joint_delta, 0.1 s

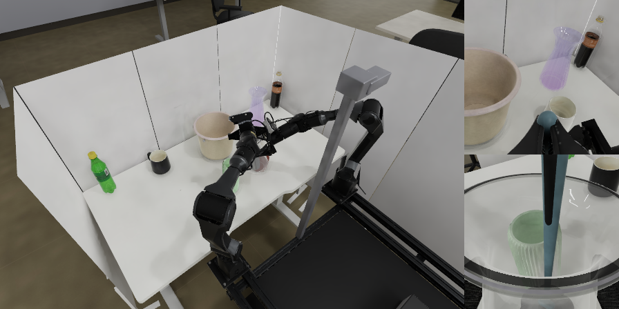R joints 29 82 -45 -90 -34 72, 267 -9 237, 31 84 -45, 93 -37 -6, 76. L joints -57 74 -61 56 24 -73, 289 12 349, 74 -55 -39, -50 -84 22, 2. Camera -351 527 1049, 57 -39 -72, -57 -82 0

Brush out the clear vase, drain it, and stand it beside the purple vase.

R499501496500497503460 L517501413328561679498
